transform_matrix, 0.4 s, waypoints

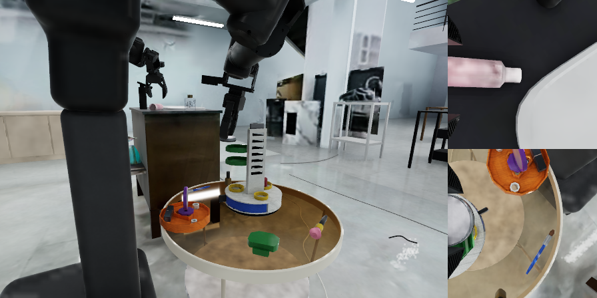R 360 -1 257, -16 16 -97, 69 73 0, 57. L 272 725 391, 15 36 -92, 85 -53 -7, 72. Camera -2 -698 377, 44 87 -21, 89 -45 1
right matrix: -0.708 0.687 -0.164 0.360 0.669 0.727 0.158 -0.001 0.228 0.002 -0.974 0.257; gripper: 0.057
left matrix: 0.511 0.847 0.147 0.272 0.768 -0.527 0.364 0.725 0.386 -0.073 -0.920 0.391; gripper: 0.072

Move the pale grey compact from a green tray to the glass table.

right matrix: -0.820 0.540 -0.192 0.318 0.520 0.842 0.147 -0.015 0.241 0.020 -0.970 0.263; gripper: 0.042
left matrix: 0.549 0.835 -0.010 0.282 0.803 -0.525 0.283 0.753 0.231 -0.164 -0.959 0.385; gripper: 0.071
